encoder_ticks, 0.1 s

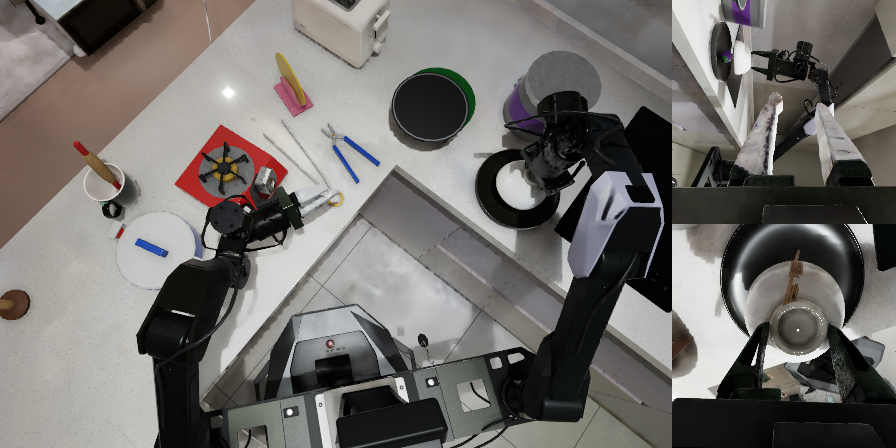R joints -12 130 -116 62 -9 63, 421 -445 126, 5 -19 -98, -97 -26 0, 50. L joints -22 133 -64 -76 -53 -98, 437 7 203, 25 -97 4, 16 9 98, 34. Camera 206 25 933, 23 -4 -97, -17 -98 0
1915,3524,730,2757,1946,2766,50,1794,3563,1317,1186,1449,934,34

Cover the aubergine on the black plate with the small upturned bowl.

1915,3526,780,2709,1950,2766,25,1794,3563,1317,1186,1449,934,34
